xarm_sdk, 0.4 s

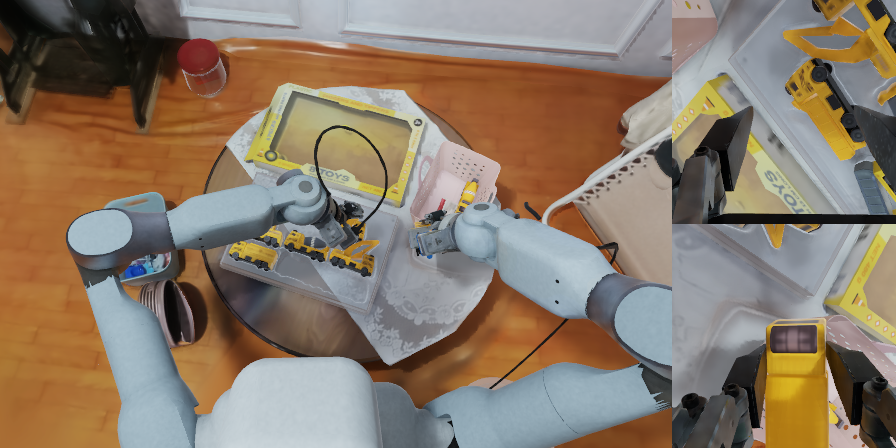R 437 -253 216, 35 14 -93, 90 23 38, 38. L 478 -76 160, 17 -34 -92, -46 80 -38, 66. Camera 65 -37 1254, 36 0 -93, -2 -100 0
right.set_servo_cartesian([437.1, -253.0, 215.7, 157.9, -2.4, 105.5])
right.set_gripper_position(321)
left.set_servo_cartesian([477.9, -76.1, 160.0, -157.4, -1.0, -150.7])
left.set_gripper_position(551)

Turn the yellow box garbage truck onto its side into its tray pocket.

right.set_servo_cartesian([353.2, -203.8, 194.4, 153.3, 5.4, 147.1])
right.set_gripper_position(201)
left.set_servo_cartesian([405.3, -98.1, 200.2, -150.4, 7.2, -179.1])
